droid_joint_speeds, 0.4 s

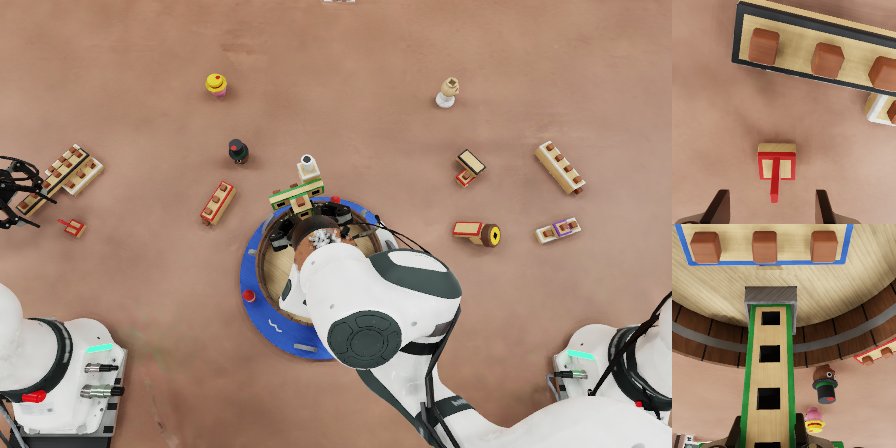R joints -29 -42 103 -132 4 166 -119, 244 64 208, 65 26 -72, -38 93 0, 32. L joints 28 3 3 -152 -21 127 -19, 285 630 73, -19 -46 -87, 92 -39 0, 55. Camera 0 1 849, 32 1 -95, 1 -100 0

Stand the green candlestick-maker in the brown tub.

[-0.01, -0.01, 0.02, -0.01, 0.00, 0.01, 0.01, 1.00, 0.00, 0.00, 0.00, 0.00, 0.00, 0.00, 0.00, 0.37]
